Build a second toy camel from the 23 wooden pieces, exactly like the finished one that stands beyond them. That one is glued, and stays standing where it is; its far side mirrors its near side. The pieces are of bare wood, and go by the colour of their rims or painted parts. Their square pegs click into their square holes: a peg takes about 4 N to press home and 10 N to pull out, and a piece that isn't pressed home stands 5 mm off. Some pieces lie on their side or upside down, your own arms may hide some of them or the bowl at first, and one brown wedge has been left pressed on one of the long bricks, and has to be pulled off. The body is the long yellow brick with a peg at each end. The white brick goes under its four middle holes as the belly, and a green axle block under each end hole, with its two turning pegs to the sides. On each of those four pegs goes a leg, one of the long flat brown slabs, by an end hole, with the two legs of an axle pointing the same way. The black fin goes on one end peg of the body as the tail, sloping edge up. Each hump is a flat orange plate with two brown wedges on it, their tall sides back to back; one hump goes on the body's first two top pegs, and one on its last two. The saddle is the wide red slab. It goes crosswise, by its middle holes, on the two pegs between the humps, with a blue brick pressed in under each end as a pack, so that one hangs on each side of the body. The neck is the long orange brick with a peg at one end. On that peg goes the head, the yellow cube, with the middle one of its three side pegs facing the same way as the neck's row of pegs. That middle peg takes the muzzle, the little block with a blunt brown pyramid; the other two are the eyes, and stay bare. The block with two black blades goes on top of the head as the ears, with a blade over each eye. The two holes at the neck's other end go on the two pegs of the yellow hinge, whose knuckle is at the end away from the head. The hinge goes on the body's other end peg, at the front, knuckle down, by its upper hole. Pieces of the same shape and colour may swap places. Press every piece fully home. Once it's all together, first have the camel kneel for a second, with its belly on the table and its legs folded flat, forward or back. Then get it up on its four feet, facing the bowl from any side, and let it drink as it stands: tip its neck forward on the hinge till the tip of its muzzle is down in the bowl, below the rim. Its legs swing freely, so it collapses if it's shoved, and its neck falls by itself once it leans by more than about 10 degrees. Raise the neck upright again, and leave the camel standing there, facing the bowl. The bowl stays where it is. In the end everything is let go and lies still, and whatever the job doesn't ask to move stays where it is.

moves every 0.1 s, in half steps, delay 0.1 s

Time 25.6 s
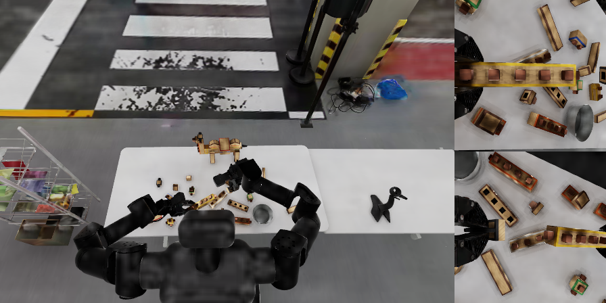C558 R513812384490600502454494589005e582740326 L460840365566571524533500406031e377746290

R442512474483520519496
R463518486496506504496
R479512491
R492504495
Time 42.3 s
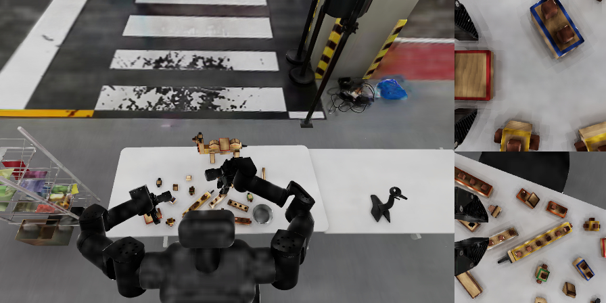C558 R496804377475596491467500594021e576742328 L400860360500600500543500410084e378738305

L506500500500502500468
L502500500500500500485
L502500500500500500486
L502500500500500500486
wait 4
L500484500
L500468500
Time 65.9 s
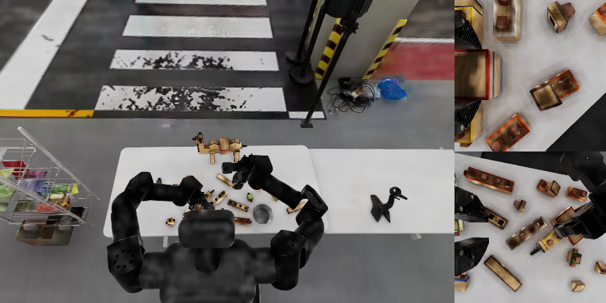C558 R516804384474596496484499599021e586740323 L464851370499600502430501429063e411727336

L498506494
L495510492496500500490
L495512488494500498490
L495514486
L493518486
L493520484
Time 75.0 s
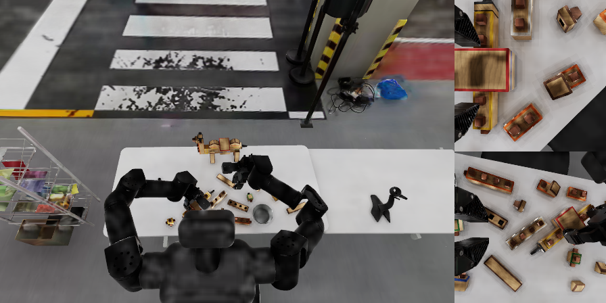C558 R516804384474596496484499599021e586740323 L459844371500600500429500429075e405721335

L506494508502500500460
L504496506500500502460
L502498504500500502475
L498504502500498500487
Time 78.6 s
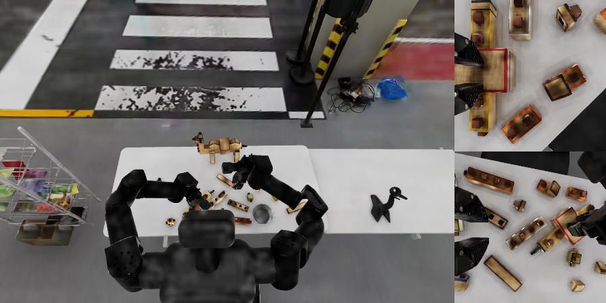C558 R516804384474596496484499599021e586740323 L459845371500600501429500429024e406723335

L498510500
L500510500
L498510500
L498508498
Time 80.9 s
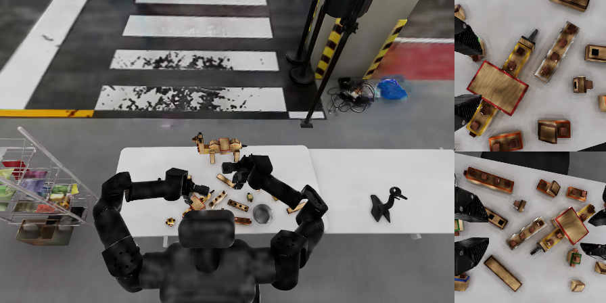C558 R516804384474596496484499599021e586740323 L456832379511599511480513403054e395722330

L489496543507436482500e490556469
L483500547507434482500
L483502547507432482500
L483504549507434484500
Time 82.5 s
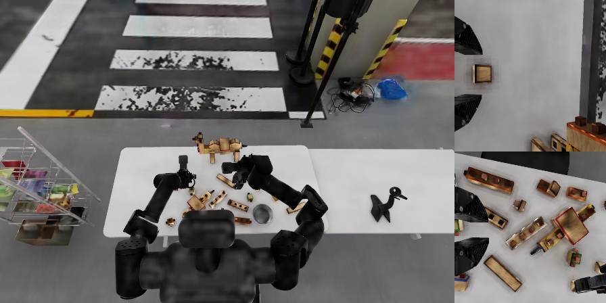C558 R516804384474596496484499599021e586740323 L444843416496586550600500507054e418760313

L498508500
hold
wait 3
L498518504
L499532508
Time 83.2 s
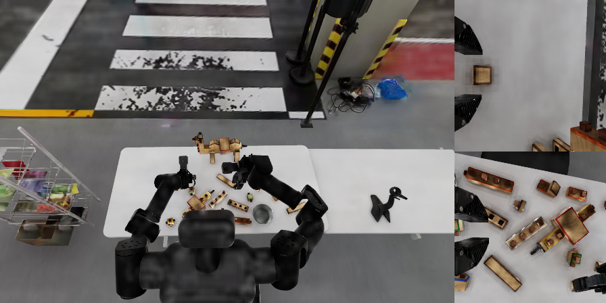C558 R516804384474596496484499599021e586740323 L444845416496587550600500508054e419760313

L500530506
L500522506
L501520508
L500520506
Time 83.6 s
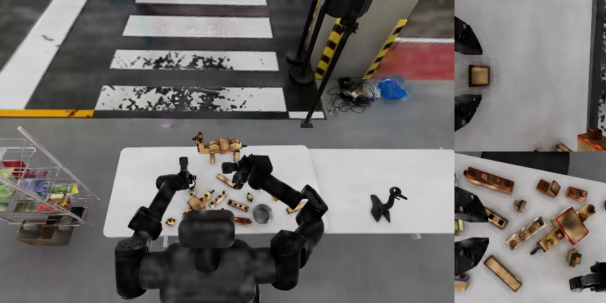C558 R516804384474596496484499599021e586740323 L443851418496587550600501508054e422758316

L500514504
L500512504e499490510
L500512504e499490512
L492512505
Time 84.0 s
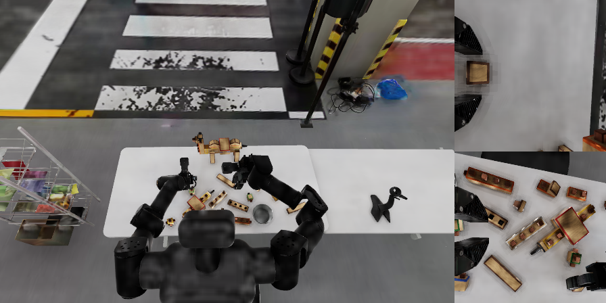C558 R516804384474596496484499599021e586740323 L444854419496587550600500508054e424757318

L496512502
L502510504
L502504502
hold
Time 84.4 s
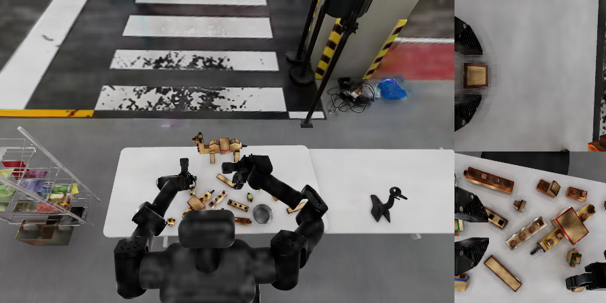C558 R516804384474596496484499599021e586740323 L443856419496587550600501508054e426755320

hold
hold
hold
L500502500500500498462
L500502500500500498462
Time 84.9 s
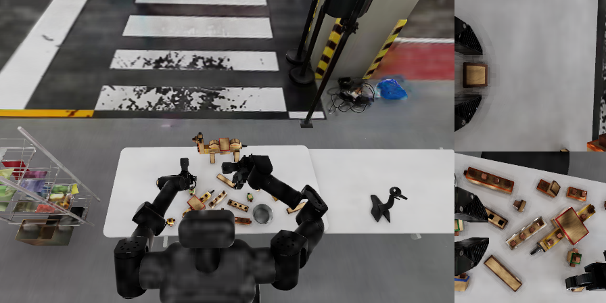C558 R516804384474596496484499599021e586740323 L444856419496587550600500508050e426755320

L498500500500500500470
L500500500500500500486
L500500500500500500486
L500500500500500500486
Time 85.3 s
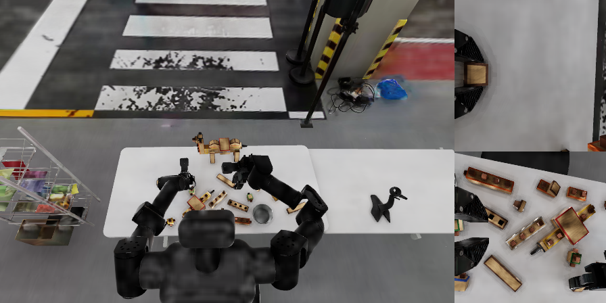C558 R516804384474596496484499599021e586740323 L443856419496587550600500508031e426755320

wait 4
L500484500
L500470500
L505448490502518500490
L510436473502536500490
L514440439502554500490
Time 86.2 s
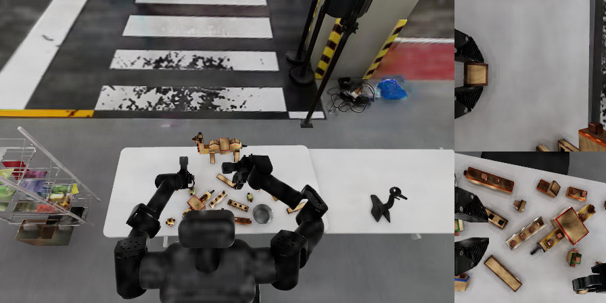C558 R516804384474596496484499599021e586740323 L443849418500587550600500500031e417756316

L526452408500566500490
L529468384500572502490
L532472378502572502490
L530482370500570502490
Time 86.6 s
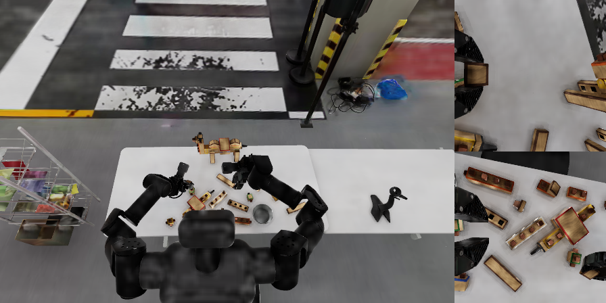C558 R516804384474596496484499599021e586740323 L448839400523586545589500455031e395753307

L531486366498570500490
L530492368500572500490
L530494372502570502490
L528504372500570502490
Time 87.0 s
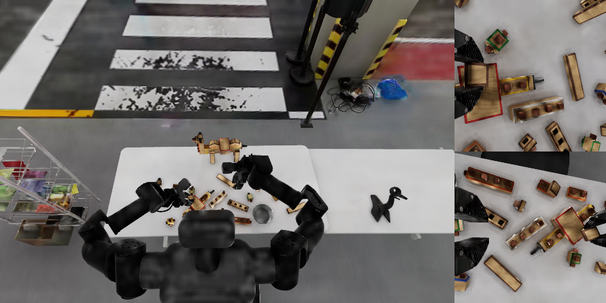C558 R516804384474596496484499599021e586740323 L453837374541586529556501417031e380744299

L530508376498570500490
L521524392498568500490
L520536407498568500490
L505546448498544502490
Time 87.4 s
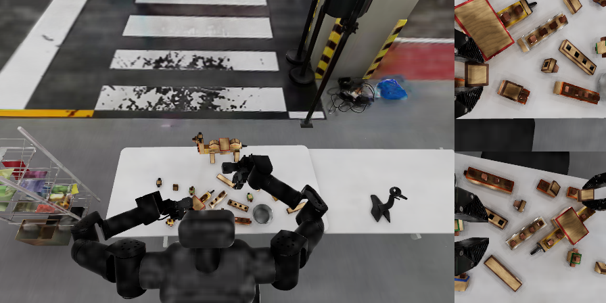C558 R516804384474596496484499599021e586740323 L459839350550586505508501400031e375739297

L499546484500518502490e516524501
L498526500e510518495
L500510496
hold
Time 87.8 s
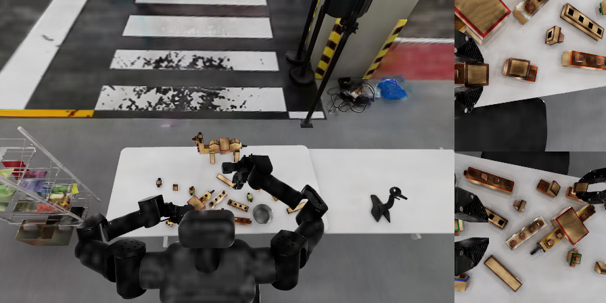C558 R516804384474596496484499599021e586740323 L459846346549587498494501400031e377742297

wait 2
L500506500
L500512500498500498490
L500512500
L500512498
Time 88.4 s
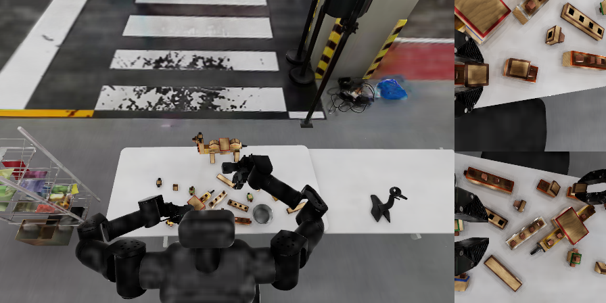C558 R516804384474596496484499599021e586740323 L459847346550587497494500400031e377742297

L502510498
L500506498
hold
hold
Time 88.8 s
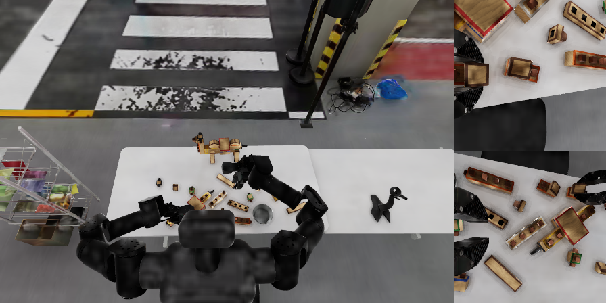C558 R516804384474596496484499599021e586740323 L459849346550586497494500400031e378743297

hold
L498504500
L498504498
L498504498
L500504498
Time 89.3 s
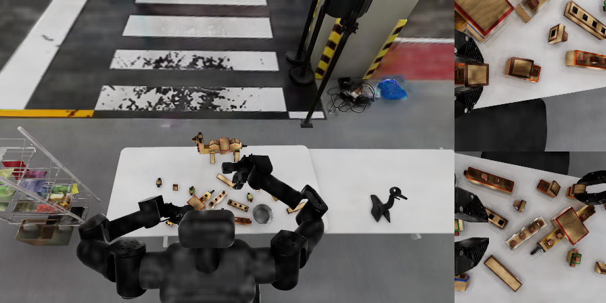C558 R516804384474596496484499599021e586740323 L459849346550586497494500400031e378743297

L500504500
L502504500
L502504500
L500504500
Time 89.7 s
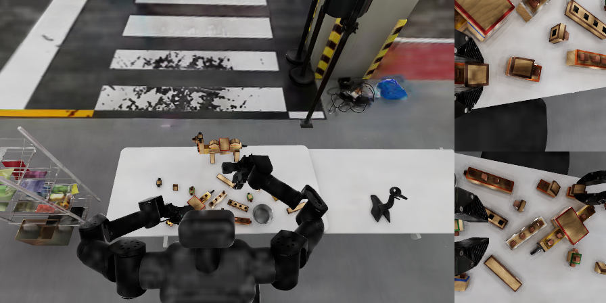C558 R516804384474596496484499599021e586740323 L459850346550587497494500400031e378743297

L500506500
L502506500
hold
hold
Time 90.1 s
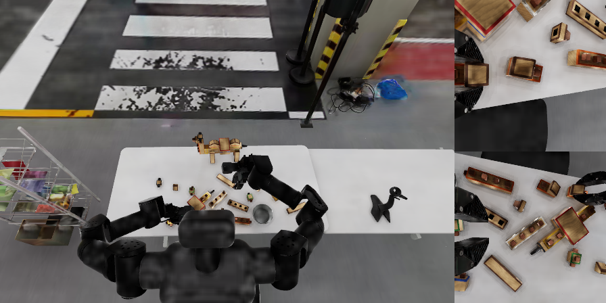C558 R516804384474596496484499599021e586740323 L459851346550587497494500400031e378744297

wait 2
L500504500
L498508498
L498510496
L498510496
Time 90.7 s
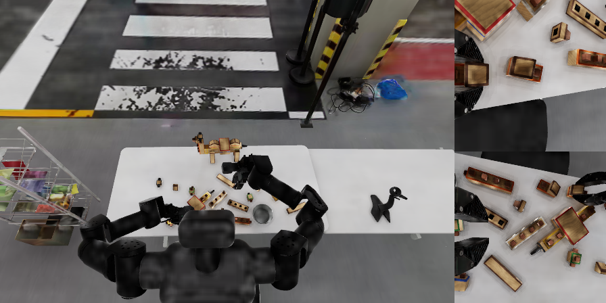C558 R516804384474596496484499599021e586740323 L459851346550586497494500400031e379744297

L496510496
L496512494
L496510496
L498506496
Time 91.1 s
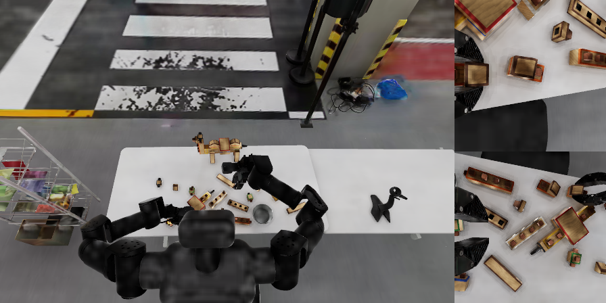C558 R516804384474596496484499599021e586740323 L459853346551586497494501400031e379745297

L498504498
L500502498
L500500500
hold
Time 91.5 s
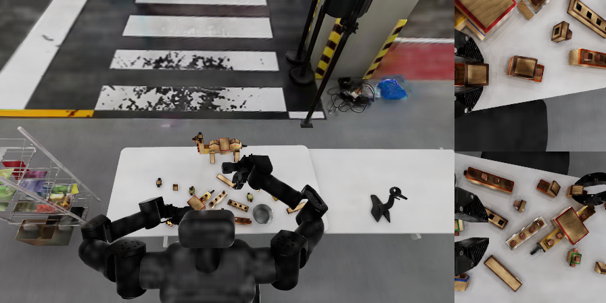C558 R516804384474596496484499599021e586740323 L459853346551586497494500400031e379745297

hold
hold
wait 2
L500500500500500500525
L500500500500500500525
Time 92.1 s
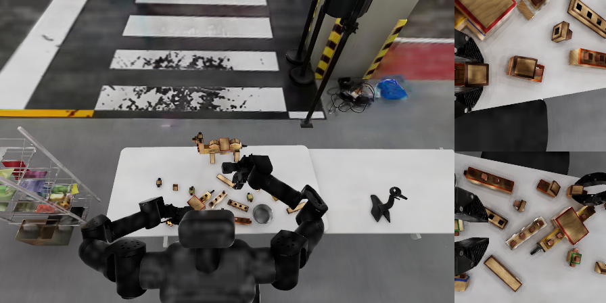C558 R516804384474596496484499599021e586740323 L459853346550586497494500400032e379745297

L500500500500500500521
L500500500500500500509
hold
hold
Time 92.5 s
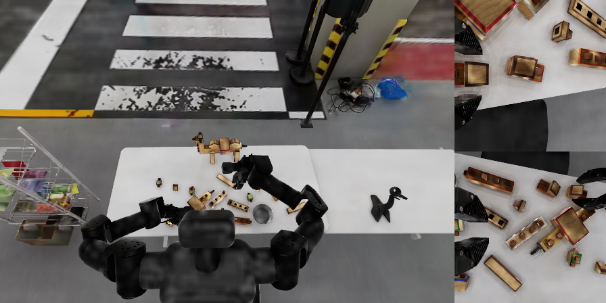C558 R516804384474596496484499599021e586740323 L459853346550586497494500400054e379744297

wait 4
L496486500
L490470501
L482448507502490498500
L479434511506480496500
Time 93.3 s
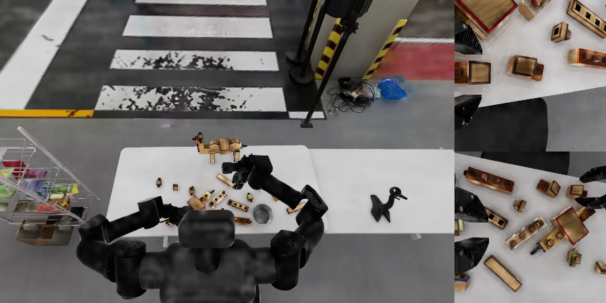C558 R516804384474596496484499599021e586740323 L457849346550586498496500400055e377742296

L466440532511460487500
L459452547515444481500
L446470560515436483500
L448478563515436483500
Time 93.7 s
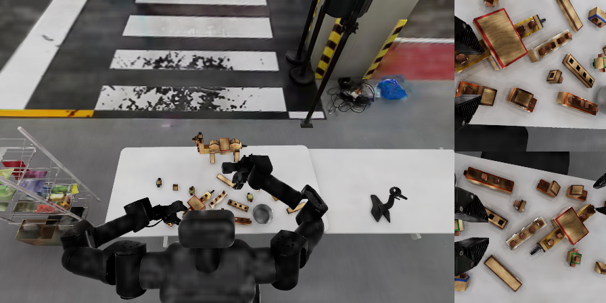C558 R516804384474596496484499599021e586740323 L449838355555580523529508405055e369736288

L446488570517436481500
L442496572515436481500
L440504572515436483500
L445506578517436483500
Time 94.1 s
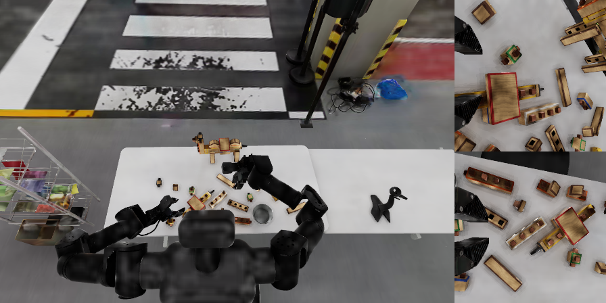C558 R516804384474596496484499599021e586740323 L438835370546568557571511430055e368737281

L449514575515436481500e537564480
L449520577515436481500e551576483
L455534575515434479500
L459546575517434481500
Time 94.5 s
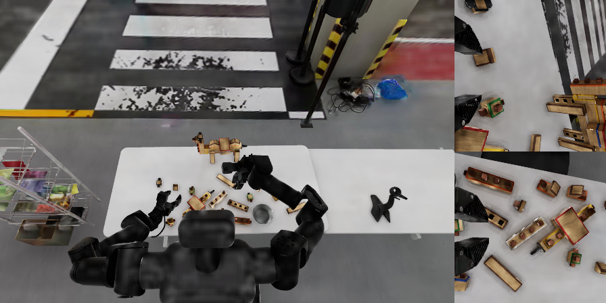C558 R516804384474596496484499599021e586740323 L428837387521555581596506471055e376749279

L479546549509460489500
L492542527502486498500
L489518517
L495502508
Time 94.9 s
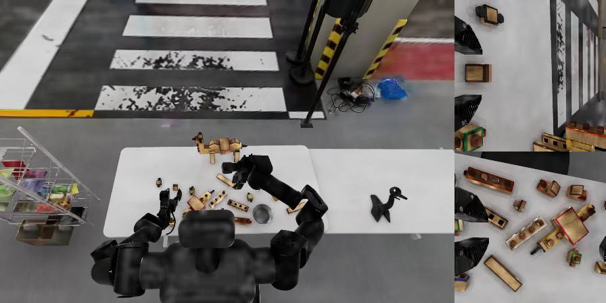C558 R516804384474596496484499599021e586740323 L425846395505550587600500494055e389761281

L496496504
L498496504
L498496504
L498496504
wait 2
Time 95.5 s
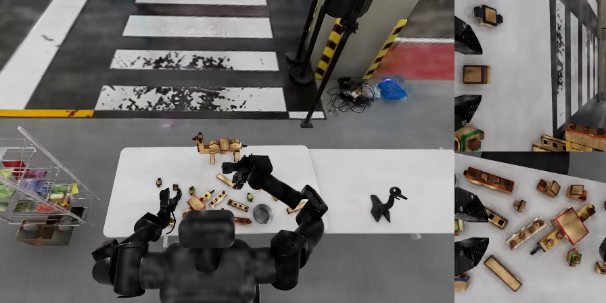C558 R516804384474596496484499599021e586740323 L424846396504549587600500495055e390762281

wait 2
L501514510
L501526518
L503524516
L501518512
L501518512
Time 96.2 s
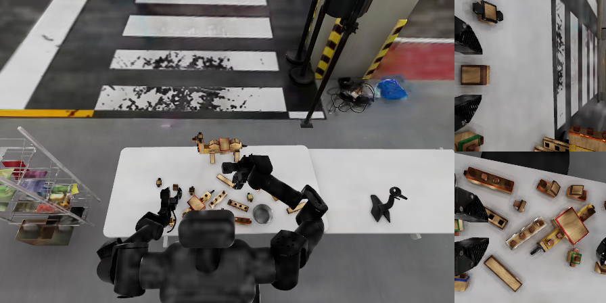C558 R516804384474596496484499599021e586740323 L424850399504549587600501495055e394763284

L503518510
L502512506
L502510506
L503512508
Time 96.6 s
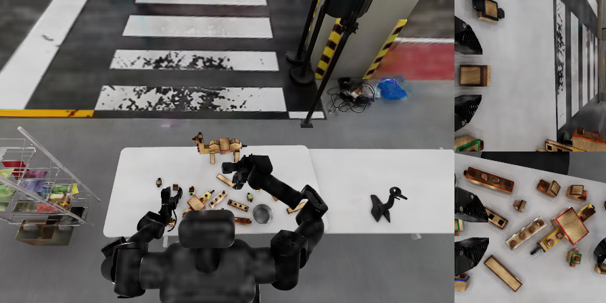C558 R516804384474596496484499599021e586740323 L424852401504549587600501495055e397765285

L502512506500502498500
L502510506
L500508504
L504504504
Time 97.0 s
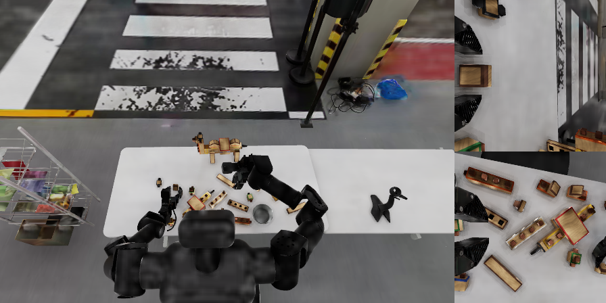C558 R516804384474596496484499599021e586740323 L424854402505549587600500494055e399766287

hold
hold
hold
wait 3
L500500500500500500461
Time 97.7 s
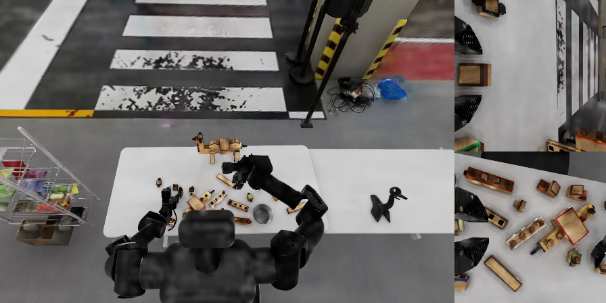C558 R516804384474596496484499599021e586740323 L425855403505549587600500494055e400766287

L500500500500500500461
L500500500500500500470
L500500500500500500487
L500500500500500500487
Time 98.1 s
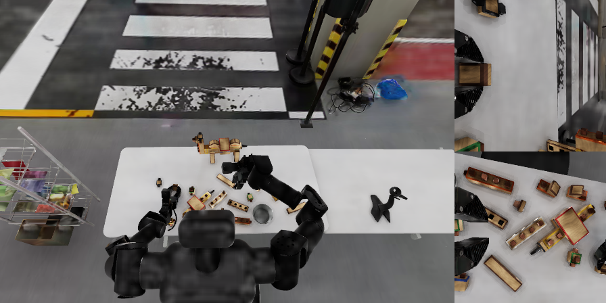C558 R516804384474596496484499599021e586740323 L425855403505549587600500494031e399765287

L500500500500500500487
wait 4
L500486500
L500472500
L501454492490490493490
L507446484479482483490
L524438470472474472490
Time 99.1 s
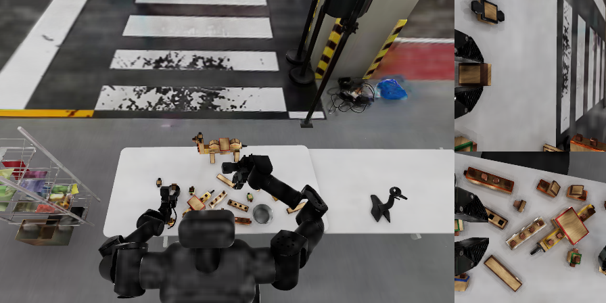C558 R516804384474596496484499599021e586740323 L424849401502554584600496500031e394763286

L531448452466468466490
L540456439464466464490
L538460435464464464490
L540466431464466464490
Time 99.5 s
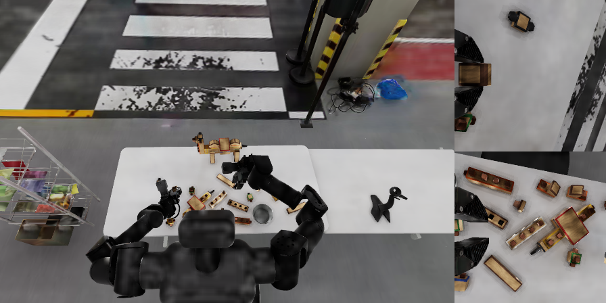C558 R516804384474596496484499599021e586740323 L429840391498574567593476529031e387759282

L536472430462466464490
L536476430462464464490e516518471
L538476429464462464490e524524468
L539482425462462464490
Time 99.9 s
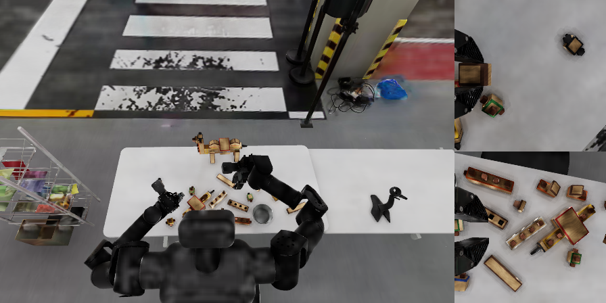C558 R516804384474596496484499599021e586740323 L436836376505590543573467560031e388761278

L535486428462462464490
L536490430462462464490
L533494428462462464490
L534500432462462464490
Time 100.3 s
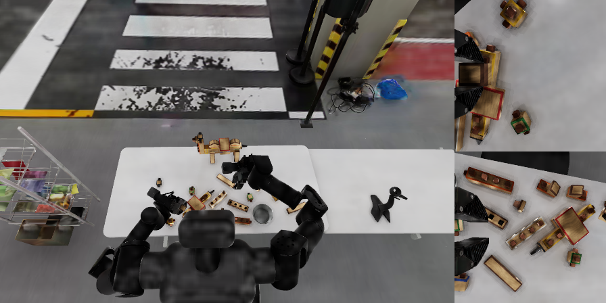C558 R516804384474596496484499599021e586740323 L444833361521596519544473586031e393765272

L532506434460462465490
L526518444460462465490e503502486
L519532451460462467490e495498492
L500540472475478484490
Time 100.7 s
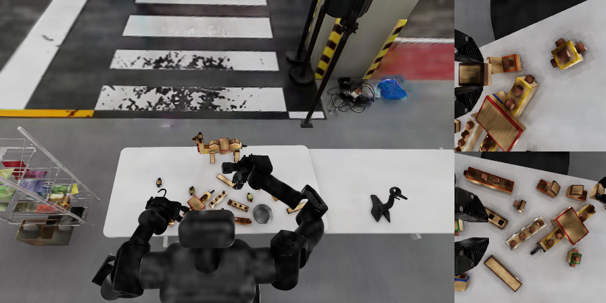C558 R516804384474596496484499599021e586740323 L451835348544590501513492599031e397767267

L499540490490490493490
L500522498
L500506498e490494505
Le488494505
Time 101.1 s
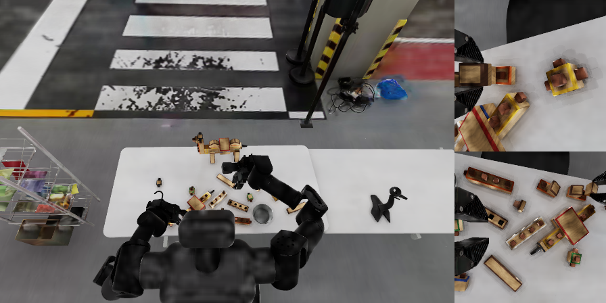C558 R516804384474596496484499599021e586740323 L451841346549587497505500600031e397767267

hold
L504498500
hold
hold
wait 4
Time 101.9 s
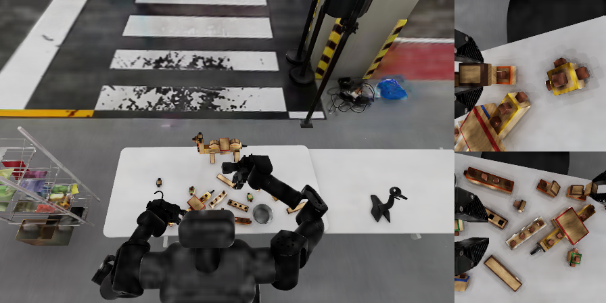C558 R516804384474596496484499599021e586740323 L452841346549587497506500600031e396767268

hold
L498508500
L498516500
L496522498
L498520498e485492509
L498514500500500498490e483490509
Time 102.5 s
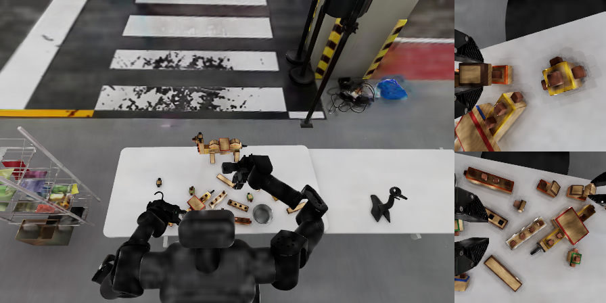C558 R516804384474596496484499599021e586740323 L452844346549587498505500600031e396767268

L494514498
L498516498
L500512498
L504508500
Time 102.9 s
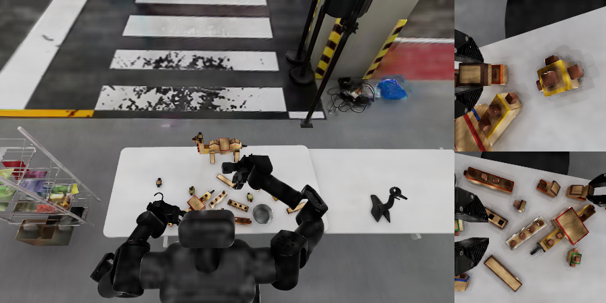C558 R516804384474596496484499599021e586740323 L451846346550587498506500600031e394766269

L504504500
L502504500e488494507
Le488492505
hold
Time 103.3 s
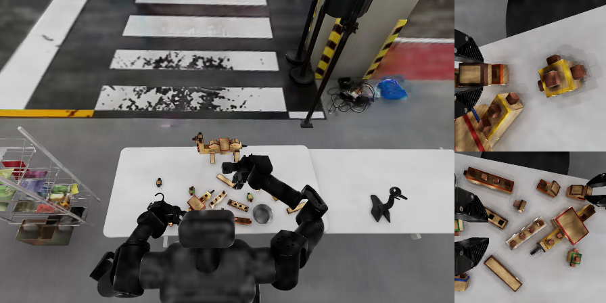C558 R516804384474596496484499599021e586740323 L452847346550587498505499600031e394765270

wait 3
L500502496
L500502494
L500502496
hold
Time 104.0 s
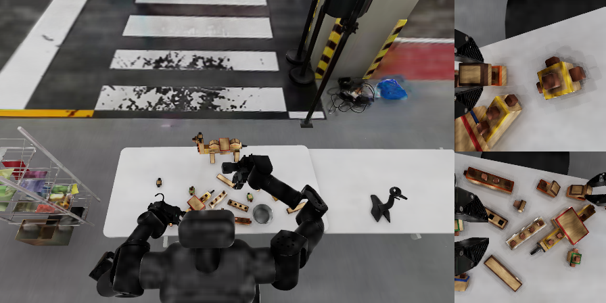C558 R516804384474596496484499599021e586740323 L452847345550587497506500600031e393765270

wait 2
L498500500502500498490
L498502500
L498504498
L500504498
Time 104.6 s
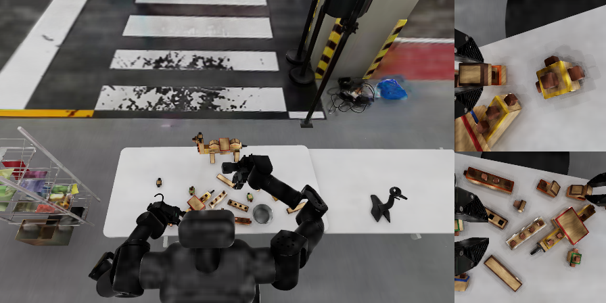C558 R516804384474596496484499599021e586740323 L451847345550586498506499600031e393765270

L502504500
L502504500
L502504500
L502504500
